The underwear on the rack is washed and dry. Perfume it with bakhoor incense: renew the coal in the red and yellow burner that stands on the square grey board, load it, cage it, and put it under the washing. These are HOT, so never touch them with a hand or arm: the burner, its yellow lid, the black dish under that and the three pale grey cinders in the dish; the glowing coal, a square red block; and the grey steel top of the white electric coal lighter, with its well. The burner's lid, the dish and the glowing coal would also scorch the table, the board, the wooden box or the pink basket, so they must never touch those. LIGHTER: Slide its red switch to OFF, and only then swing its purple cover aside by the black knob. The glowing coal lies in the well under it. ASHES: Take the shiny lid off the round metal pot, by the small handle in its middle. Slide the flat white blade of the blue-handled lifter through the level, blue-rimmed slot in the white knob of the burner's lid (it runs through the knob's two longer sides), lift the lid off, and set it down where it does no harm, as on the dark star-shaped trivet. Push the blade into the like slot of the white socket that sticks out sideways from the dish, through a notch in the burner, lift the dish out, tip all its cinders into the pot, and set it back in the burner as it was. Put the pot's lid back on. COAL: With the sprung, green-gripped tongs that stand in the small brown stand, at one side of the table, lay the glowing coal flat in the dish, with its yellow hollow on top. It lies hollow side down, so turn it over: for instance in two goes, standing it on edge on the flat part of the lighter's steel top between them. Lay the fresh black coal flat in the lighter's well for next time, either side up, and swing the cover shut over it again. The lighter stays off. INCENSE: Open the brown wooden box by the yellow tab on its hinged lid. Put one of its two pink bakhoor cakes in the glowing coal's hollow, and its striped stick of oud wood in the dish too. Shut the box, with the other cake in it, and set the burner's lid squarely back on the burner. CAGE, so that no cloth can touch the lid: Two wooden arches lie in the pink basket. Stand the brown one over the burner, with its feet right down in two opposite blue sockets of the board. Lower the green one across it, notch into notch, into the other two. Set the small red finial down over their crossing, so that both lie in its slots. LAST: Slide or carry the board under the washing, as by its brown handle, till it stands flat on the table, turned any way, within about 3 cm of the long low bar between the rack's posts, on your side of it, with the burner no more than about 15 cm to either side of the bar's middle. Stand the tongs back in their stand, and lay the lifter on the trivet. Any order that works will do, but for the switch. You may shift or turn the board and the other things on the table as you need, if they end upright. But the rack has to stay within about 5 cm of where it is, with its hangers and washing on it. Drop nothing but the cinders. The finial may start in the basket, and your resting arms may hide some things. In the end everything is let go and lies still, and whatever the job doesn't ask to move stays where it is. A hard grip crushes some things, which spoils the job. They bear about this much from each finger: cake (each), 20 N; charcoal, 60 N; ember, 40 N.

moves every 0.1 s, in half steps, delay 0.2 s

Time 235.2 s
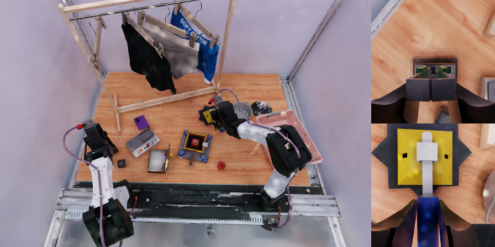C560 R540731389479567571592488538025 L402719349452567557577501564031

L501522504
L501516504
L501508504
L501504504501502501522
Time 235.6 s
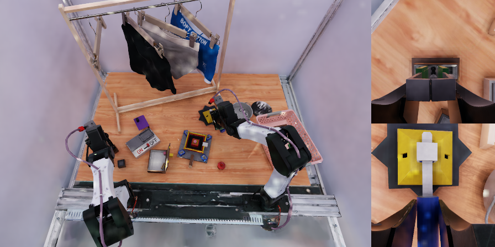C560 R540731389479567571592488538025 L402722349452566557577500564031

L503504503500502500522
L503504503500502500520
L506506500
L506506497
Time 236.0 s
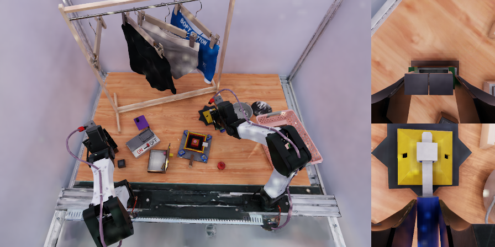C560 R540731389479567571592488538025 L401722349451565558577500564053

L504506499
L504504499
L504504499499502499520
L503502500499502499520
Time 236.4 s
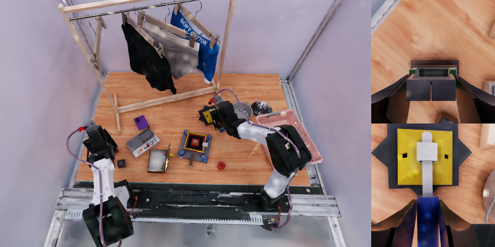C560 R540731389479567571592488538025 L401722349451565558577500564055

L503502500499502499515
hold
hold
hold
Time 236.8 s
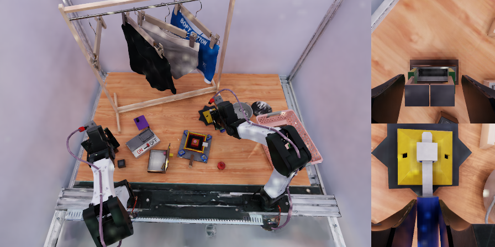C560 R540731389479567571592488538025 L402722349452566558577500564072

hold
L514482480
L528462463
L541442448
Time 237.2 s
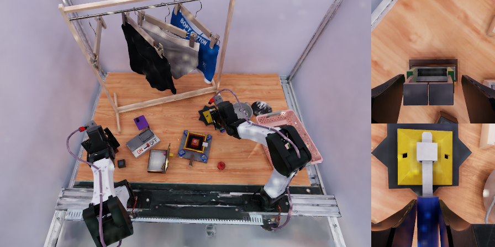C560 R540731389479567571592488538025 L403722349453566558578500563072

L544430442500500503500
L525446455
L510474465494492500500
L496494476493490499500
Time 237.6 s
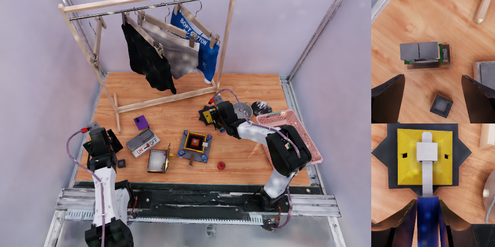C560 R540731389479567571592488538025 L410713343455563563581499559072

L493498484493490499500
L491490492497492500500
L490486496501492501500
L490484499503494503500
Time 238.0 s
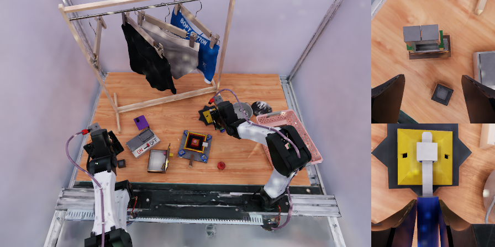C560 R540731389479567571592488538025 L410714341455566560580501560072

L492486500504494501500
L494492500
L497494500
hold
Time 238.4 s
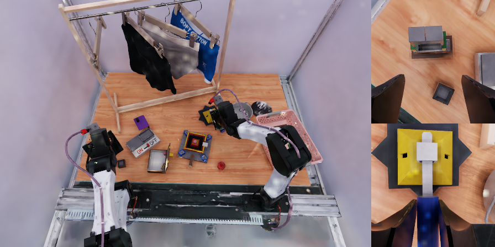C560 R540731389479567571592488538025 L410713341453566559579500561072

hold
L513492499500516500500
L527488496499532501500
L541488496499548501500
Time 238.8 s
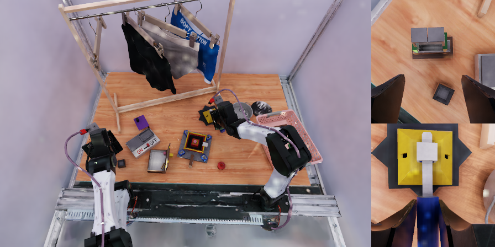C560 R540731389479567571592488538025 L410712341454566560579500561072

L554492497499558501500
L558500498496564501500
L561506498493568501500
L561510498492570500500
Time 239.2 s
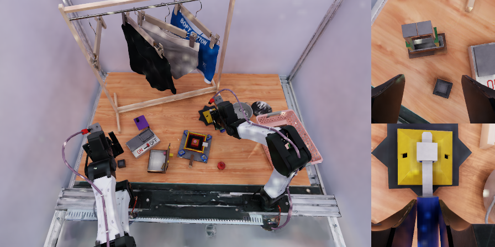C560 R540731389479567571592488538025 L414709339463563568588501547072

L564508498494572500500
L565506500497574500467
L568504500497576500467
L569504501500576500476
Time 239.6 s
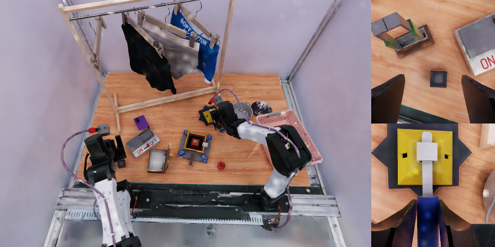C560 R540731389479567571592488538025 L420711338484566573598503518052

L571506500500576500500
L569510498500576497500
L569512496499574496500
L569512496499574496500
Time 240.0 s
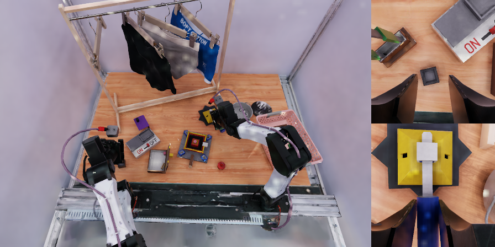C560 R540731389479567571592488538025 L427712338505568574599504489039

L572510496501574496500
L572510496501574496500
L572510493503574494500
L574510491503574494500
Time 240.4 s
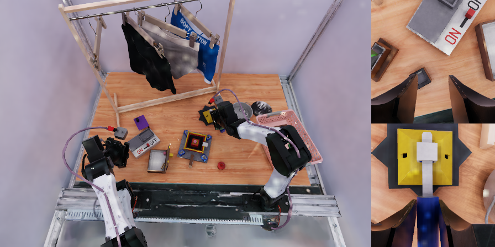C560 R540731389479567571592488538025 L433714337522569569594504465039

L572512490503574494500
L575512490503574492500
L574512489503572492500
L571514489503572492500
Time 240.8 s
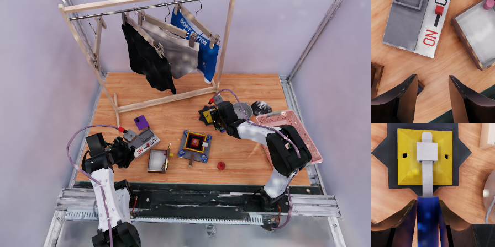C560 R540731389479567571592488538025 L440717336542571556577504436039

L571512486503570492500
L568512486503570489500
L569514484503568489500
L569516484501568487500
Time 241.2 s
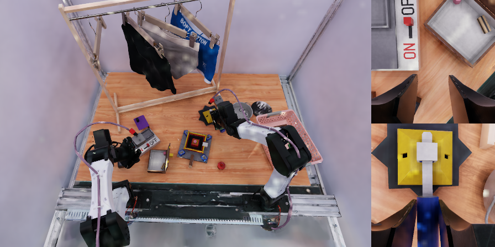C560 R540731389479567571592488538025 L446719336555573541557504418039

L569516481501568487500
L568516483501566487500
L566514484503566486500
L565514483503562486500
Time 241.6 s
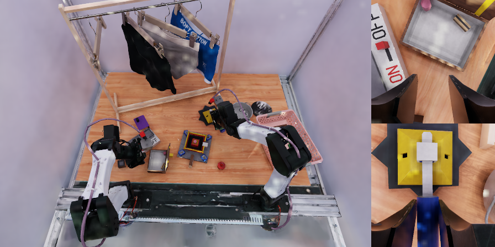C560 R540731389479567571592488538025 L454725334565574518527500404039

L559512486504556484500
L552510487504546484500
L545508489503538483500
L541504490501532484500
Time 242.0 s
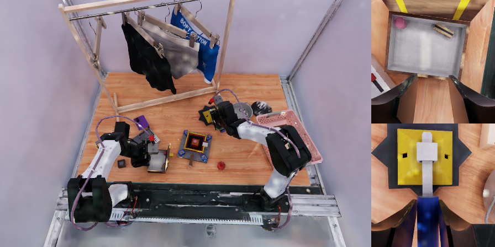C560 R540731389479567571592488538025 L459728333567574501502499400039

L540504489501530484500
L540504486499528484500
L538504484499526484500
L538504484497524486500
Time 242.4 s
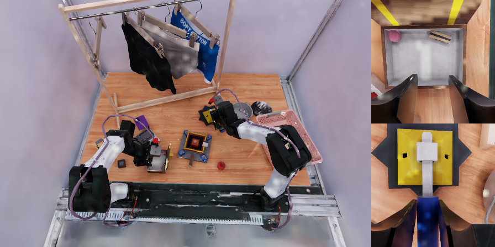C560 R540731389479567571592488538025 L462730333567574494490500400039

L532500484499518484500
L528496486497514486500
L523494486497510486500
L523494486494508486500
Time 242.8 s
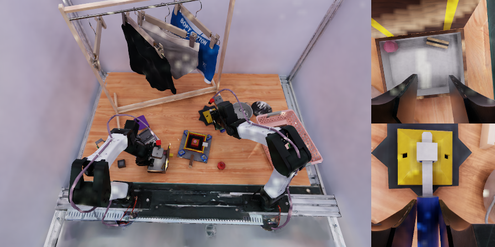C560 R540731389479567571592488538025 L463731333566574490484501401039

L523492483494506486500
L523494483494506486500
L521492484494506486500
L516494484494504489500
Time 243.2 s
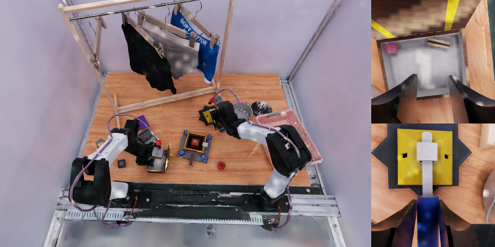C560 R540731389479567571592488538025 L464731333568573489482502402039

L510498484493502493500
L504498487494500497500
L501502490
L499502493
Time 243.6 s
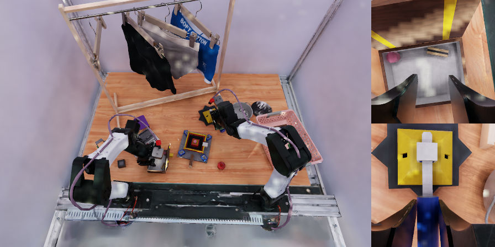C560 R540731389479567571592488538025 L466730333571570487481502402039

L499504493
L497504494
L499504496
L497504497
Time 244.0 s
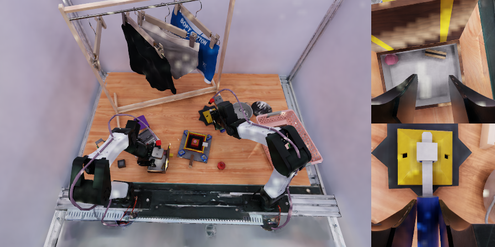C560 R540731389479567571592488538025 L466730332571569486480501402039

L497504497
L497504497
L497502497
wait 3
L506508503
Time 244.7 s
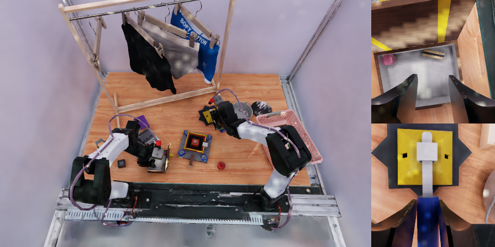C560 R540731389479567571592488538025 L466730331571569486481500402039

L514514506504498501500
L520520506
L521522510506498500500
L520518517508496500500
L518516518508496500500
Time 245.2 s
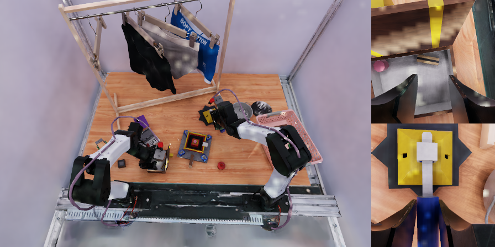C560 R540731389479567571592488538025 L469733329570569484481497402039

L517514517508498500500
L516512516508498500500
L513510516508500500500
L513512513508500500500
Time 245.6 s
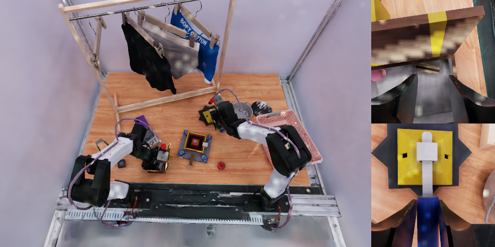C560 R540731389479567571592488538025 L471736329570569485481497402039

L511512511506500500500
L510512513506500500500
L506508511
L503506511
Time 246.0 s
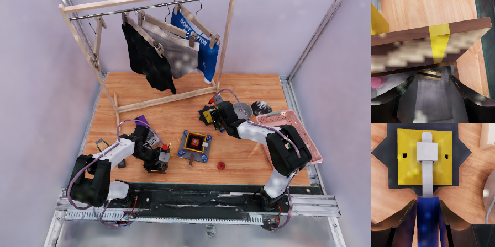C560 R540731389479567571592488538025 L473737329571569485481498402039

L503506511
L503506511
L501506510
L501504507
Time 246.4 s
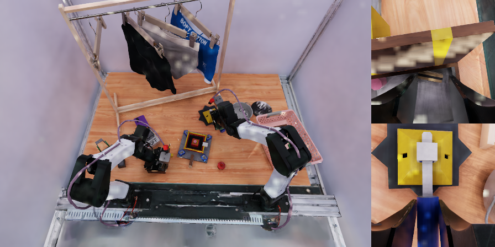C560 R540731389479567571592488538025 L473737329571569485481498402039

L500502506
L500502506
L499502504
hold
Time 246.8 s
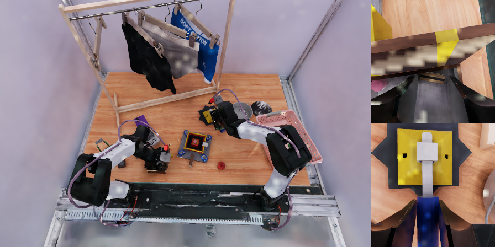C560 R540731389479567571592488538025 L473737330570570486481499402039

hold
hold
hold
L500500500500500500482
L500500500500500500482
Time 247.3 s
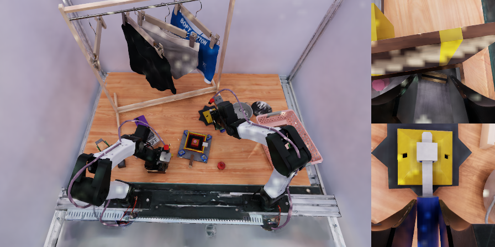C560 R540731389479567571592488538025 L473738330570570486481500402037

L500500500500500500487
L500500500500500500492
L500500500500500500492
L500500500500500500492
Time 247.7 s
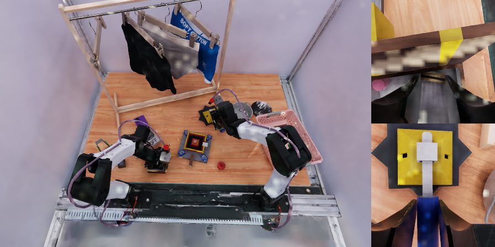C560 R540731389479567571592488538025 L473738330570570486481500402030

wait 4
L490482501
L480466503
L473448507
L472432511501498501490
L479412516499494510490
L482400510492490520490
L484398513486482531490
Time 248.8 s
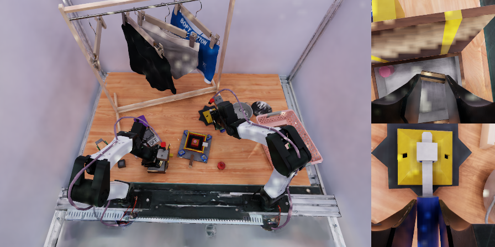C560 R540731389479567571592488538025 L469731332570571488483499401030

L486404509480476540490
L487418507477468542490
L486428509477460545490
L486440514480454545490
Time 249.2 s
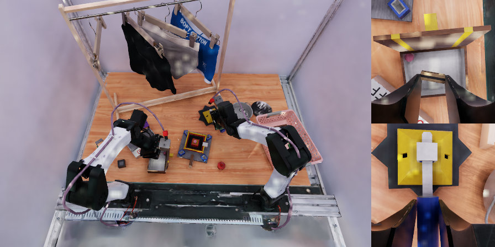C560 R540731389479567571592488538025 L470715338558581491492495400030

L490444518485450544490
L493446524490446541490
L499448530496444538490
L504454533501442535490
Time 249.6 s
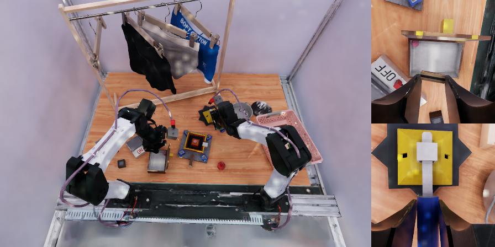C560 R540731389479567571592488538025 L470707341543590496513489401030

L509456537506442531490
L514462537510440527490
L518464541514438525490
L526470542520438520490
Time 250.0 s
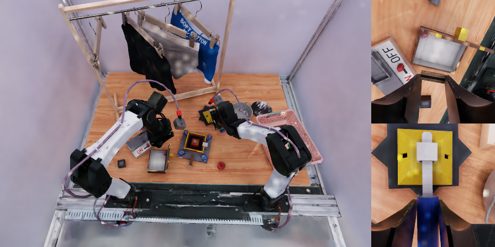C560 R540731389479567571592488538025 L473703345531595504534493406030

L530472547523438517490
L535476549527436510490
L544476555533436504490
L552482558535438499490
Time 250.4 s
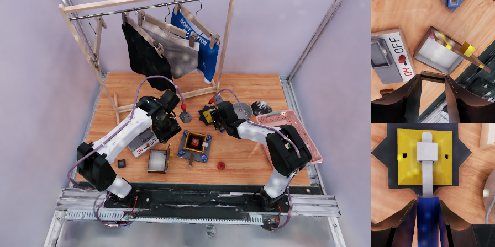C560 R540731389479567571592488538025 L479701349516597517559504419030

L558484558538438496490
L562486559541440490490
L567488561544440487490
L569490558545440480490
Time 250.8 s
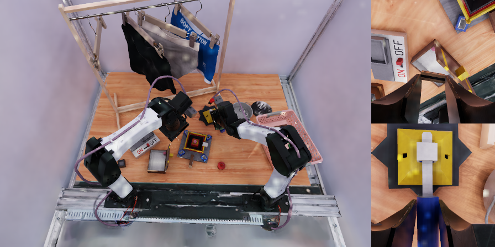C560 R540731389479567571592488538025 L485703352509595529574513434030

L572494558547442479490
L574500556545442474490
L572508552544444473490
L569518547542446472490
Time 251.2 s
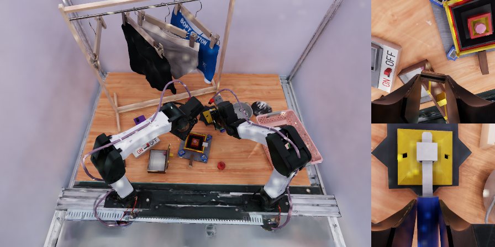C560 R540731389479567571592488538025 L495704357506589545588517455030

L562520542541450473490
L552514538537458474490
L544508538532464476490
L535504535530470479490
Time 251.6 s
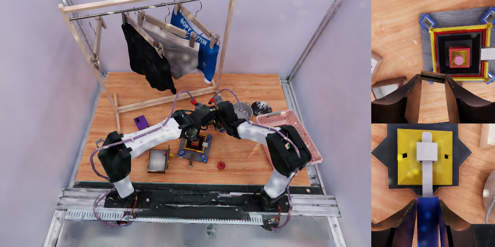C560 R540731389479567571592488538025 L505711359503581558597513477030

L530502532527476482490
L526502528524480484490
L523500525521482487490
L520496525521484487490
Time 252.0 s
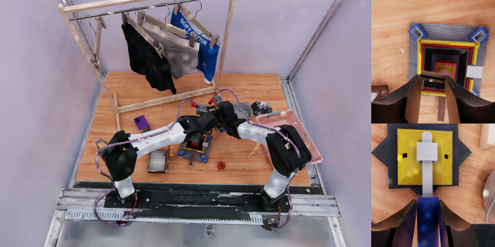C560 R540731389479567571592488538025 L509714361503577564599507486030

L518496524520484489490
L516498521518486490490
L516496521517486491490
L511494520516488493490
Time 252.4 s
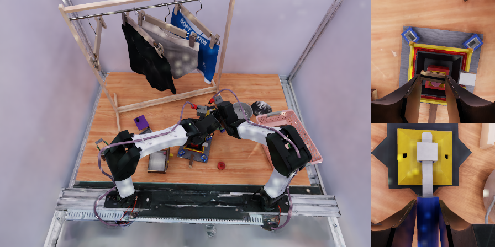C560 R540731389479567571592488538025 L511716361503575566599504490030

L507490518514490494490
L503486517514492497490
L503484517514494497490
L501486516513494499490
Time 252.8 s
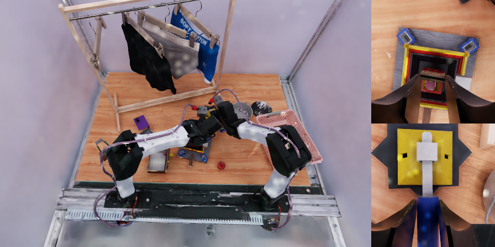C560 R540731389479567571592488538025 L512717362503574567600502493030

L501486516511494497490
L500486514510494499490
L500490511507496499490
L500492506
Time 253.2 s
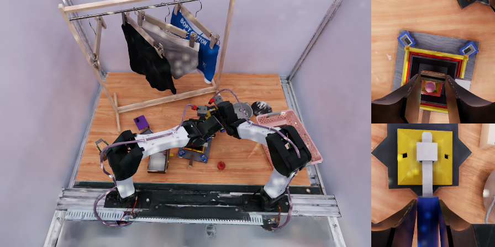C560 R540731389479567571592488538025 L512716363502571570600502495030

L501494504
hold
hold
hold
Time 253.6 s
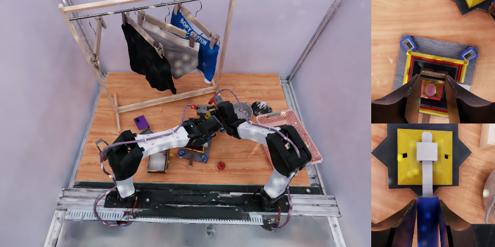C560 R540731389479567571592488538025 L512716364501570571600502496030

L503506500
L504516501500500497490
L504522501
L501528499
L500526497
L499526499
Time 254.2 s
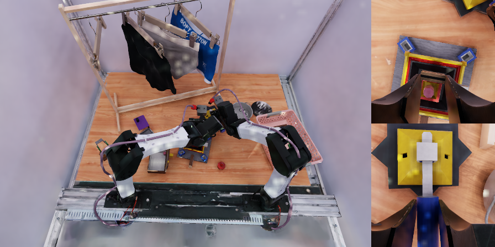C560 R540731389479567571592488538025 L513717364502569572600501496030

L499526499
L497528497
L497530497
L497526497
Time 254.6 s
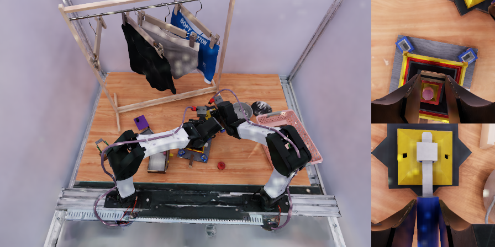C560 R540731389479567571592488538025 L513719364503569572600500496030

L497520497
L497514497
L497512497
L497512497
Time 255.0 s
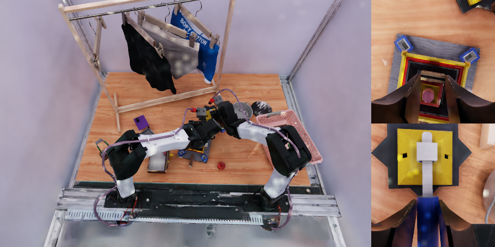C560 R540731389479567571592488538025 L513720364503569572600500496030

L497512497
L497512497
L497510497
L499506499
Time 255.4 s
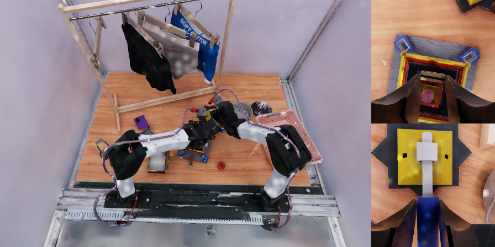C560 R540731389479567571592488538025 L513721364502569572600501496030

hold
hold
hold
L501500499499502501514
L501500499499502501509
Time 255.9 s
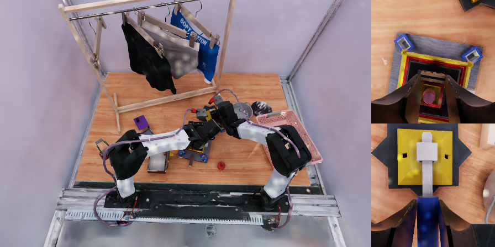C560 R540731389479567571592488538025 L512722364502570572600501496030

L501500499499502501507
hold
hold
hold
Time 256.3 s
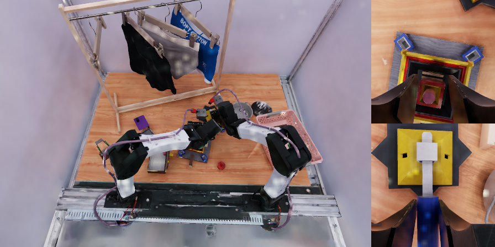C560 R540731389479567571592488538025 L512722364502570571600502496039

hold
hold
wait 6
L501496501
L501496501
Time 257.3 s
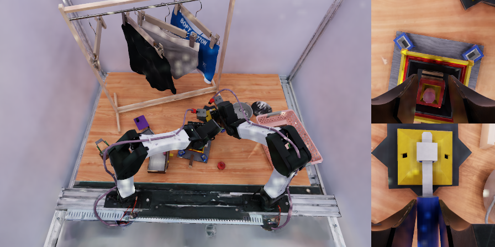C560 R540731389479567571592488538025 L512722363502570571600502495039

hold
hold
hold
L500472500
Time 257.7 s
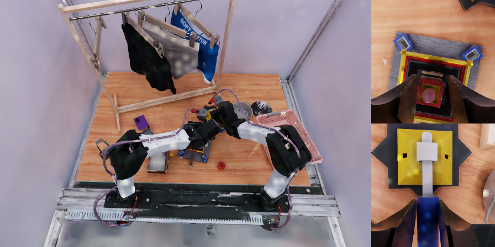C560 R540731389479567571592488538025 L512722364502570571600502495039

L499444499
L491434492494512506500
L482436482487524513500
L469450469483536520500
L462454465480540523500
